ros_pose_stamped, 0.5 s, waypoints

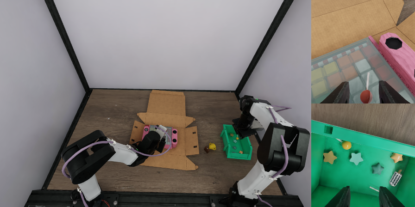R 306 -407 95, -1 -19 -98, -98 -18 5, 27. L 309 10 64, 74 -46 -48, -54 -84 -1, 28. Camera -130 48 804, 68 0 -73, 2 -100 1
right_pose: {position: {x: 0.3063, y: -0.4074, z: 0.0949}, orientation: {x: 0.766, y: -0.636, z: 0.055, w: 0.076}}
right_gripper: {position: 0.0271}
left_pose: {position: {x: 0.3091, y: 0.0097, z: 0.0642}, orientation: {x: 0.827, y: -0.242, z: 0.489, w: 0.138}}
left_gripper: {position: 0.0280}

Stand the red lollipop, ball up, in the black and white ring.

right_pose: {position: {x: 0.3112, y: -0.4192, z: 0.0832}, orientation: {x: 0.741, y: -0.661, z: 0.079, w: 0.082}}
right_gripper: {position: 0.0281}
left_gripper: {position: 0.0283}
